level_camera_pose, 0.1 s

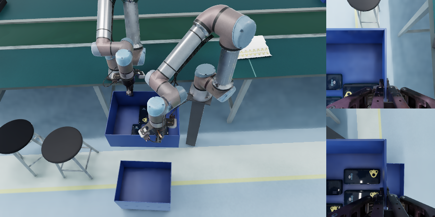R -39 1025 517, 1 100 1, -3 1 -100, 6. L -214 1022 816, 0 100 0, 3 0 100, 6. Camera 1144, -2 82 57, 100 2 0
R490756379501600501497501400006 L447755454500600500503500600006

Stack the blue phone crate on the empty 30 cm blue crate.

R489761376500600500497500400000 L446760451500600500503500600000
